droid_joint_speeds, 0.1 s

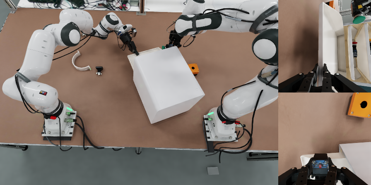R joints 20 4 12 -130 16 138 93, 444 -204 180, -4 19 -98, -95 -31 -2, 39. L joints -15 65 -20 -68 -43 93 44, 448 31 85, -74 -60 -32, -28 -15 95, 15. Camera -303 7 1066, 41 0 -91, 3 -100 1

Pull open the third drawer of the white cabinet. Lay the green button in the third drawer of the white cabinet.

[0.26, 0.37, 0.11, 0.43, -0.15, -0.03, 0.33, 1.00, 0.02, 0.02, -0.04, 0.02, 0.04, 0.00, -0.02, 0.99]
